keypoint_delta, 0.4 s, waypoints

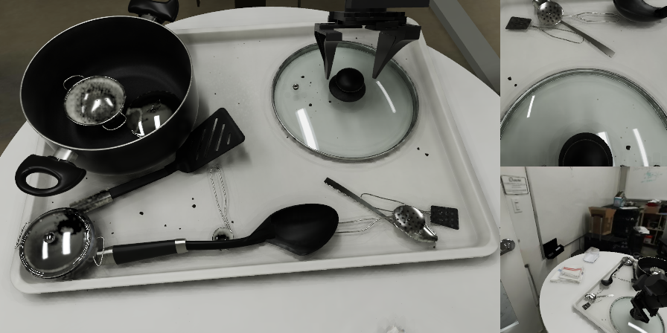R 159 478 413, 1 77 -64, -100 0 -2, 73. Camera 539, 0 89 45, 100 1 0

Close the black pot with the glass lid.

R497503492510498500501499496
